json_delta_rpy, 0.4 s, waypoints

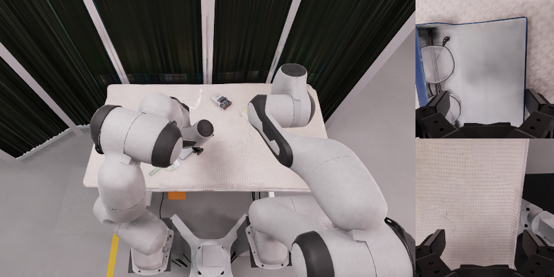R 323 -244 296, -4 0 -100, -100 0 4, 85. L 420 89 33, 28 26 -93, -69 -61 -38, 85. Camera -144 14 1122, 48 -2 -88, -4 -100 0

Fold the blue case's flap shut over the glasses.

{"left": {"position": {"x": 1.2, "y": -1.6, "z": 0.6}, "rotation": {"roll": -0.2, "pitch": -0.4, "yaw": 0.2}}}
